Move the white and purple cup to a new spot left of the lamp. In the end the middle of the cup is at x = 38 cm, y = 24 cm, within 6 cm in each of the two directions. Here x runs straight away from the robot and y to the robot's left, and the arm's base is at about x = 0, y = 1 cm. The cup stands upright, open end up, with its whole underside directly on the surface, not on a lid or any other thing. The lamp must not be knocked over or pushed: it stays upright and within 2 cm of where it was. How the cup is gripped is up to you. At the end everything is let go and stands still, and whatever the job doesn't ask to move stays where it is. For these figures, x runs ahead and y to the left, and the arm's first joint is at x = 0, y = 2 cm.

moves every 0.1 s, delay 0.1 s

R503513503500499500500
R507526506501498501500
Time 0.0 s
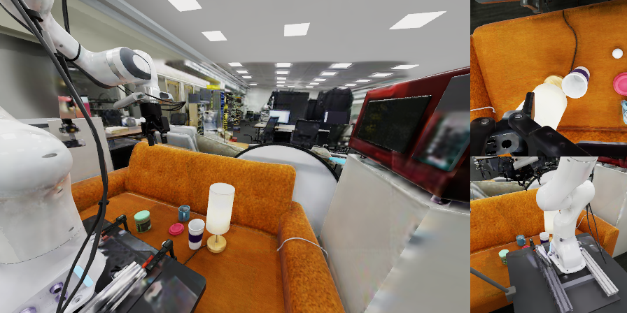C520 R425547392522595477416530545088e389446296

R510539509501496501494
R513547509501495502494
R516550509501494502500
R515537506501496502500
R516536506501495502495
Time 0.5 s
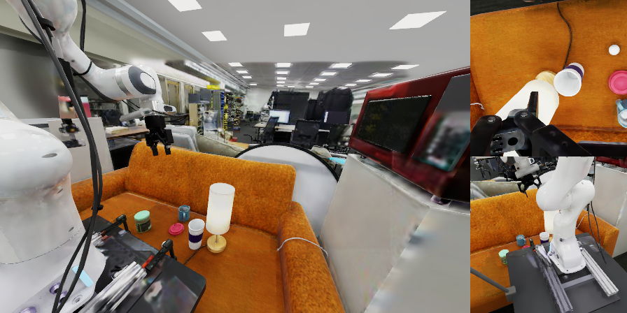C520 R427561395521596480413527542081e392445303

R516537507502494502495
R517542508502492502500
R514533505501494501500
R514535505501493502494
R515538507502493502494
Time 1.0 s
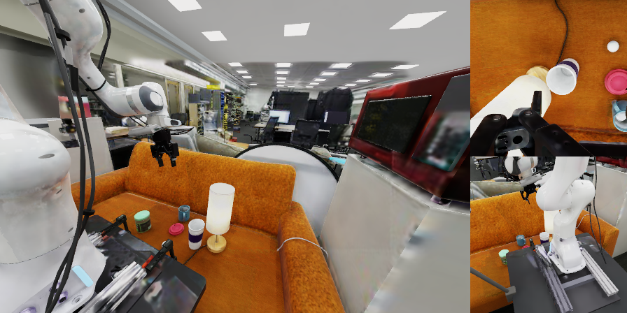C520 R430575398519597483410524537075e398444314

R517543508503492503500
R515535505502493502500
R514537505502493503494
R514539506502492503494
R515544507502491503500
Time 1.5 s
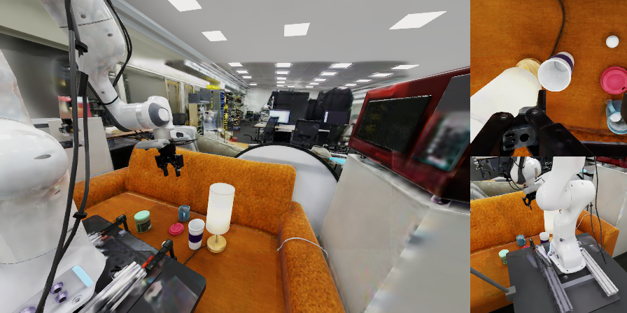C520 R434588401517598487407521531066e403446323

R513534504502493502500
R513537505502493503494
R513539507502492503494
R515544509503491503500
R513535507502493502500
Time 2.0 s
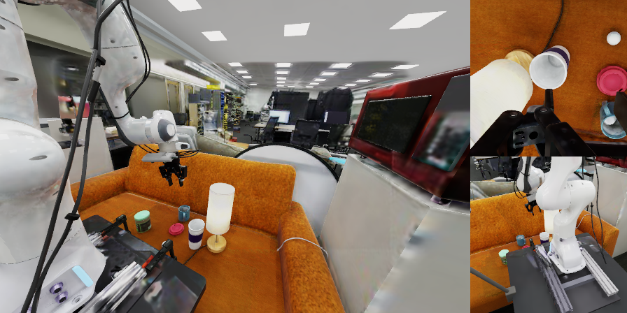C520 R437603403515599492404517522058e412450336

R513538508502494503495
R513540509502494503495
R513545511503493503500
R511536508502495502500
R511539508502495502495
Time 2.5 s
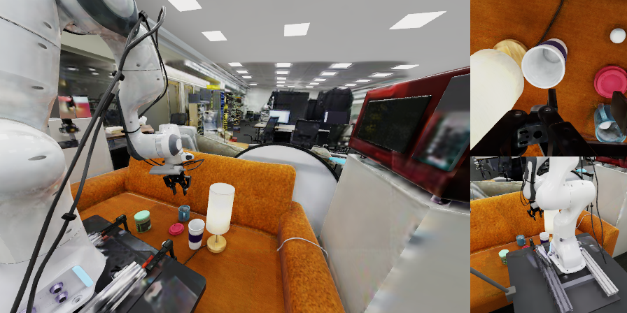C520 R440615405512599495402513515053e419456347

R510541509502495502495
R510546510502495502500
R507536508501497501500
R507539508501497501500
R508541509502497501500
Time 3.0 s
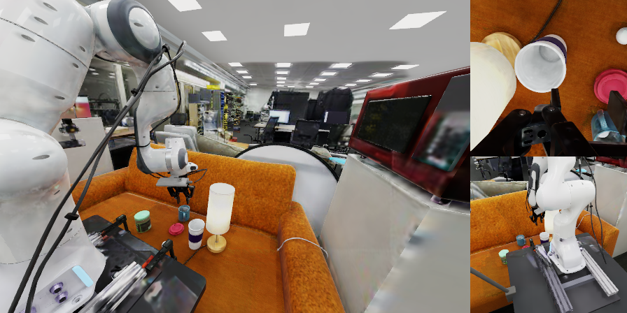C520 R443629407510600497401510509048e426466358

R509544508502497501500
R508537506502498501500
R506535505
R505530505
R505526505
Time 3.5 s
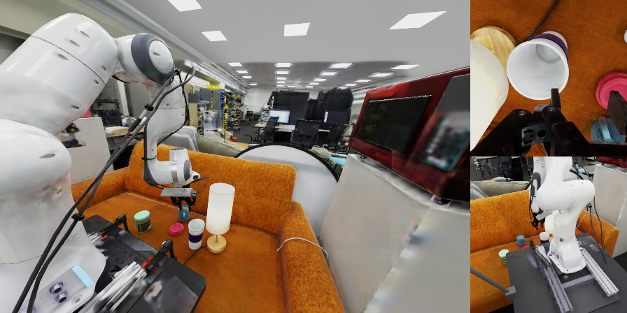C520 R445643408508600499400508505048e429477368

R504522504
R504518503
R504515503
R504513502
R504511502
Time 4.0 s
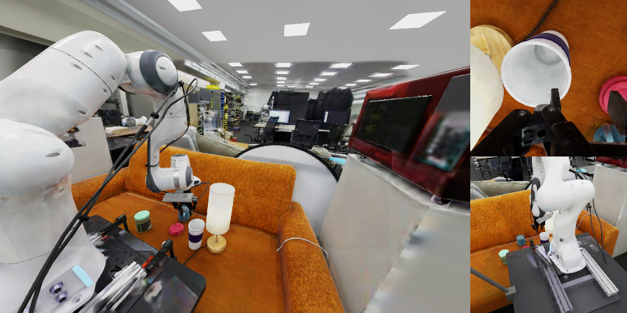C520 R445650409508600499400508505048e430484373

R504511502
R503511501
R503508501
R502505501
R502502501
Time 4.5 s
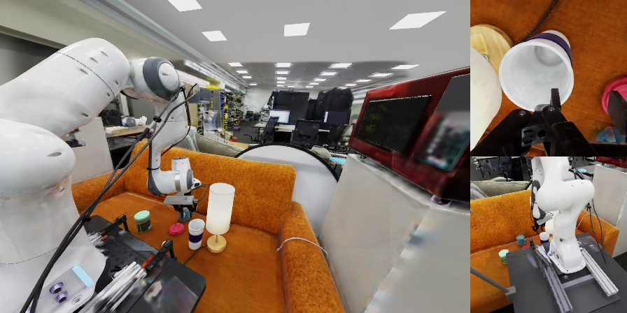C520 R446653409508600499400508505048e430487374

R502501501
R502500500
hold
hold
hold
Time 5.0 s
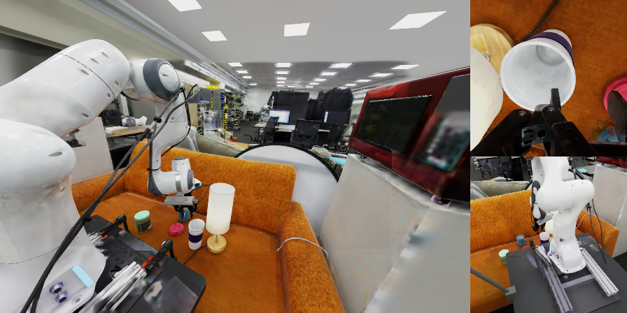C520 R446653409508600500401508506048e430488375

hold
hold
R502508500
R504517501
R505528501
R505535501
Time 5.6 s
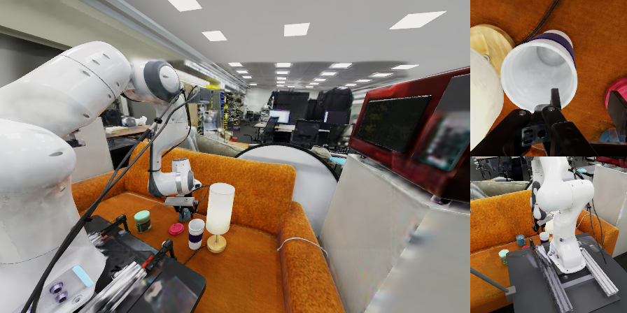C520 R447656409508600500401508506048e430490376

R504531502
R504529502
R504525503
R504521503
R503518503
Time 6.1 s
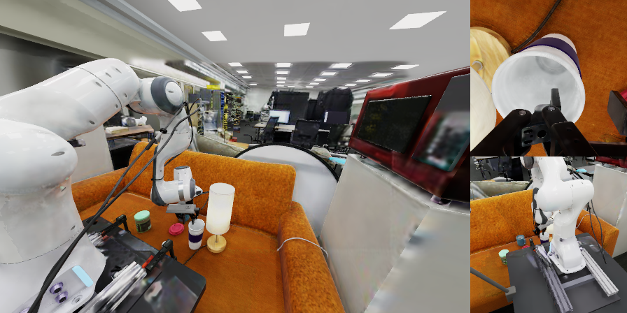C520 R448665409508600500400508505048e431499380

R502515503
R502513503
R502511502
R502511502
R501511501
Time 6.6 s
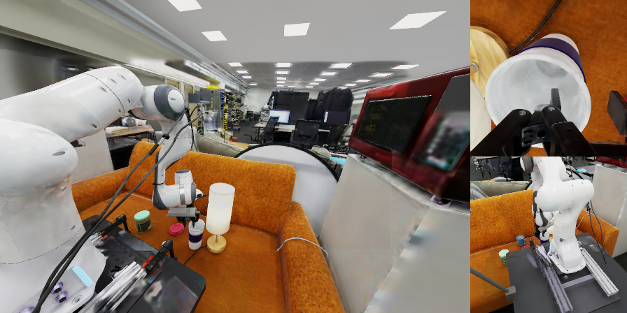C520 R449670409508600500400508505048e431504381

R501510501
R501507501
R501504502
R501502502
hold
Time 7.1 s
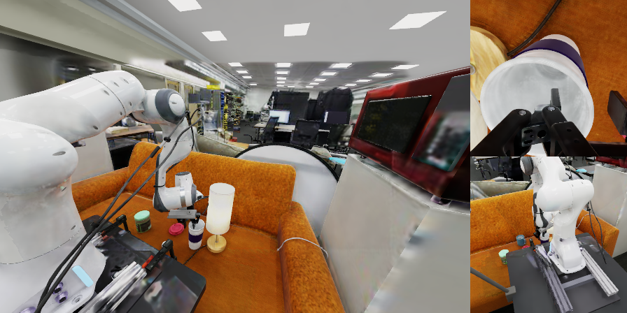C520 R449673409508600500400508505048e431507382

R500501501500500500460
R499501500500500500460
R500501499500499501460
R500500499500499501465
R500500499500499501474
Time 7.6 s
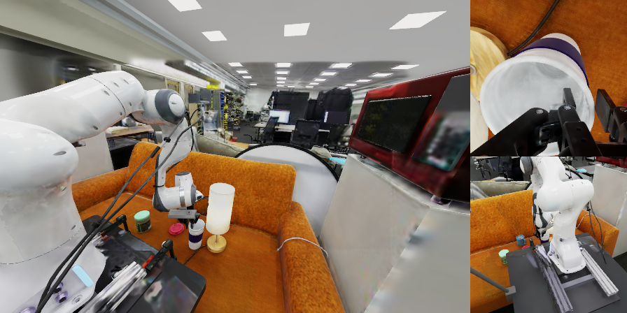C520 R449673409508600500401508506021e431507382

R500500500500499501483
R500500500500499501492
R500500500500499501492
R500500500500500501492
hold
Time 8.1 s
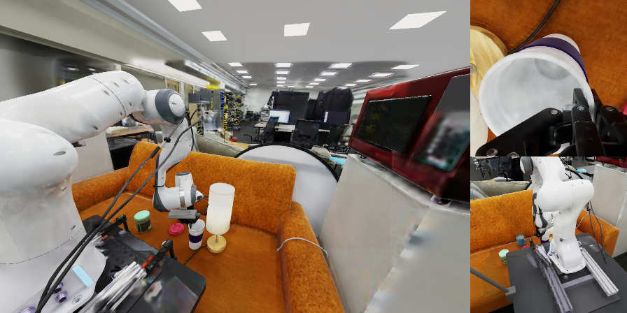C520 R449673409508600500400508505007e431507382

hold
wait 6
R495488501
R492477502
R476463508500501500492
R462451511499503499492
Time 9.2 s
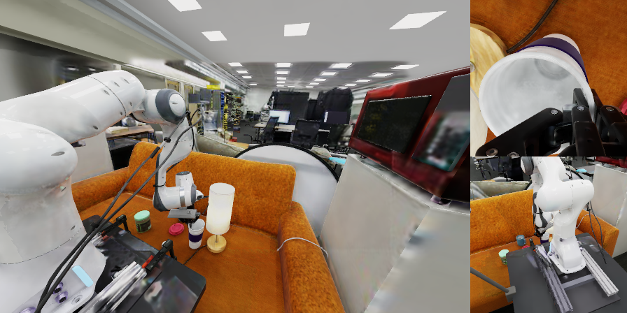C520 R448672411507600501400507505007e431505382

R453452510498505498492
R450457508496507497492
R450465505496509497492
R452473503496510497492
R454478502496511497492
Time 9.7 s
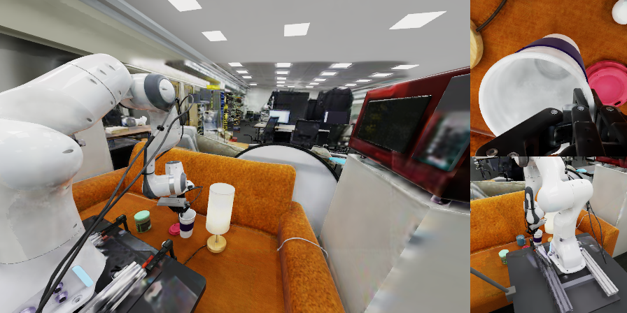C520 R432661418507600502401506509007e421495381

R456482501496512496493
R455485501497512496493
R454487502497512496493
R454488501497512496492
R454491501497512496492
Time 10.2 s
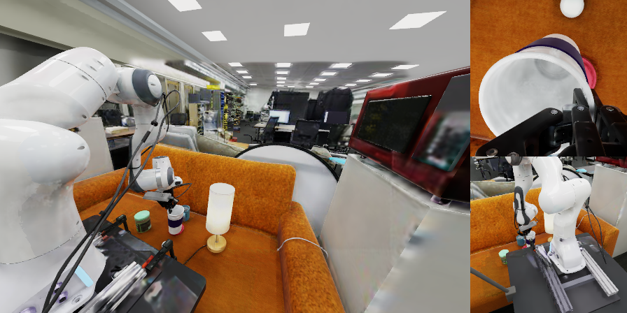C520 R414658421508600499402508520007e408492382

R455494502497512496493
R456496503497512496492
R457501502497511496493
R457506501498510496493
R458511500498510496493
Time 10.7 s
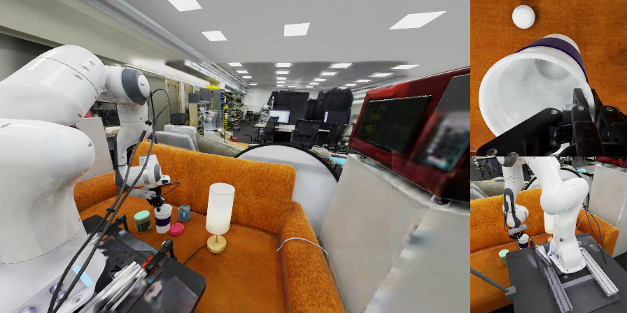C520 R397658422509600497405509530007e397492382

R464519499498508496493
R471523498498507496493
R479523498498506496493
R487518499499505497493
R493516500499504497493
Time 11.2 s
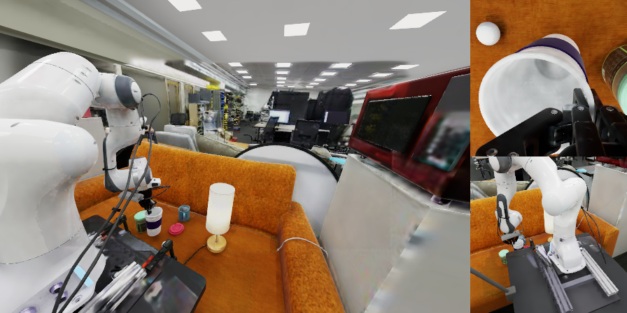C520 R384666422509599495407511536007e388498383

R496514501499504497492
R497513501499503497493
R496511500499503497493
R496510500500503497492
R497509500500503497493
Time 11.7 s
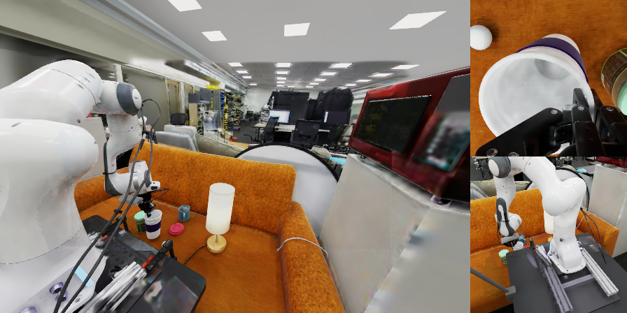C520 R383670422510599494407511536007e387503384

R497507500500503497493
R498507500500503497493
R499507501500503497492
R499505501500503497493
R499503501500502497493
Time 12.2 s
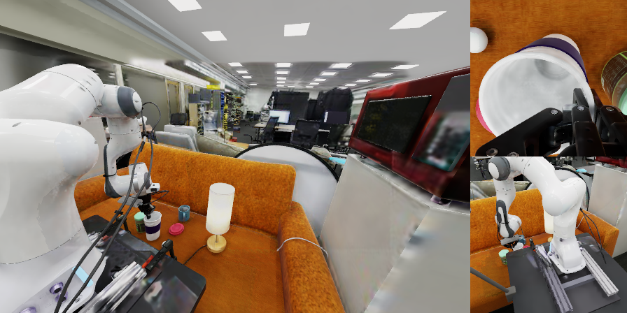C520 R383673422510599494408511537007e386505385

R499502500500502497493
R499502500500502497493
R500502500500502497492
R500502500500502497493
R500502500500502497492
R500502500500502497493
R500502500500502497530
R500502500500502497531
R500502500500502497529
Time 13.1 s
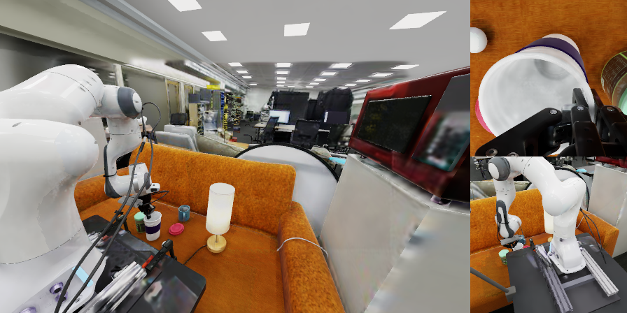C520 R382673422510599494408511537013e386506385

R500501500500502498520
R500500499500501498512
hold
R502498499
R501498499
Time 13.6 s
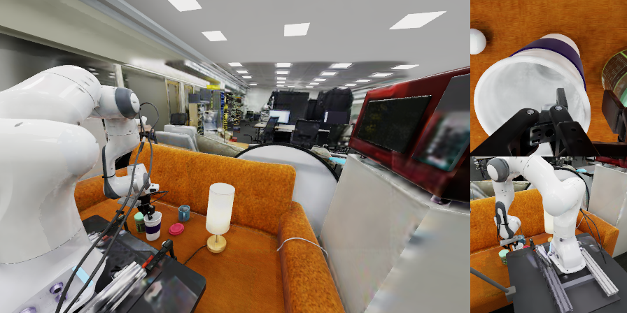C520 R382674422512599494409513539038e384507385

R501498500
hold
hold
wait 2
R499487500
R498476501
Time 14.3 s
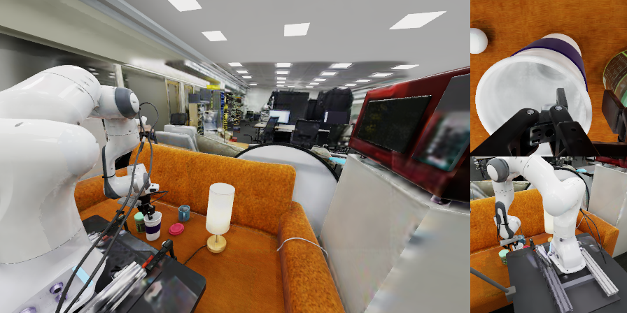C520 R382674422512599494409513538038e384504384

R495455502500501500505
R493437500499501500505
R491423498499501501540
R490416495499500501540
R493436491499500502540
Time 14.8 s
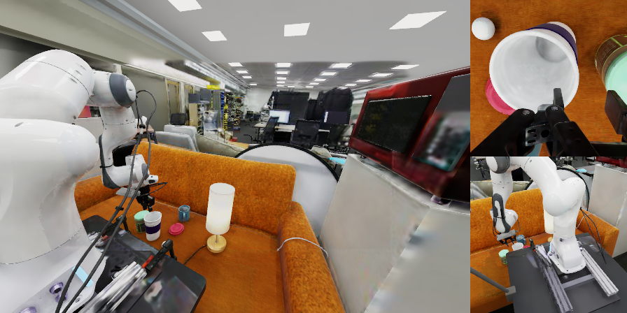C520 R380656427513599495409514539049e384493380

R496459488499500502539
R499481487498500502530
R499495488498500502521
R499500491499500502513
R498500494
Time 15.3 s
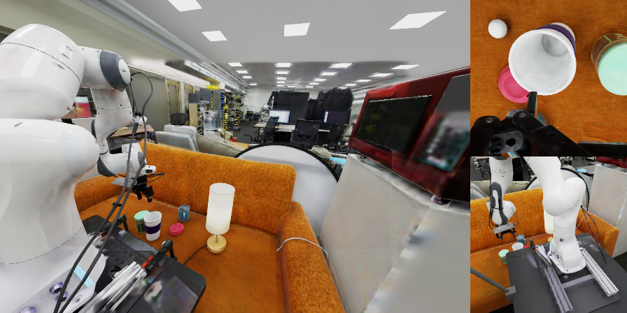C520 R380646424514599494409515539088e386482375

R498499497
R498498500
R498498501
R498498502
R499499501
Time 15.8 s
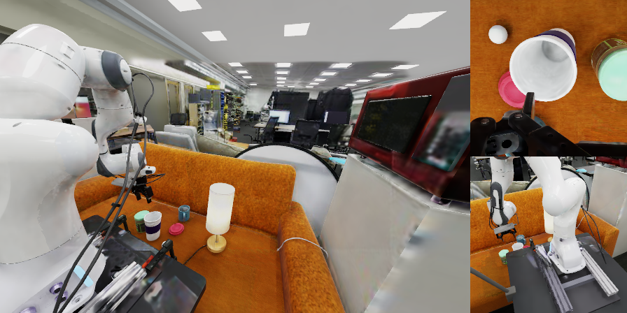C520 R379646424513599494409514539088e387482375

hold
hold
hold
hold
hold
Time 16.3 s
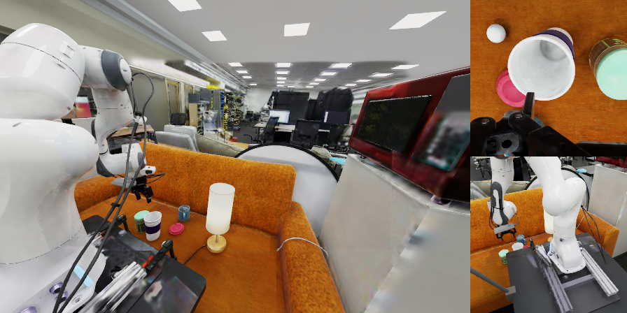C520 R379646424512599494409513539088e387482375

hold
hold
hold
hold
hold
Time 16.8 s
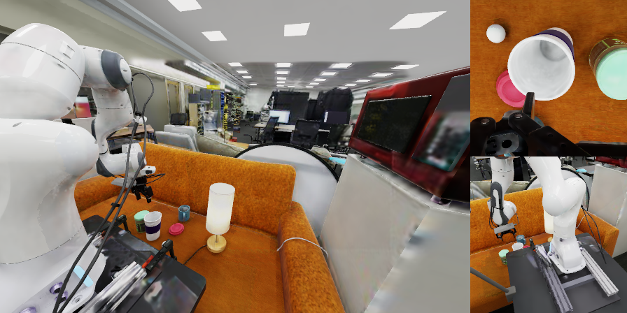C520 R379646424512599494409513539088e387482375

hold
hold
hold
hold
hold
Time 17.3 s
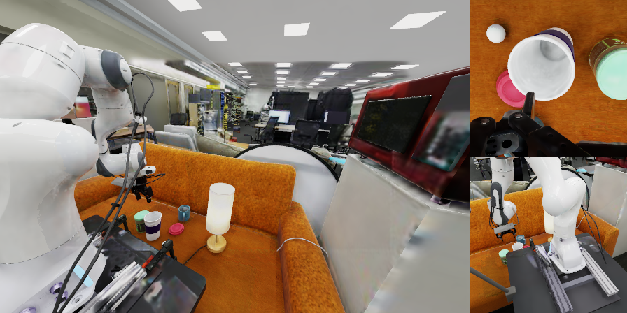C520 R379646424512599494409513539088e387482375

done
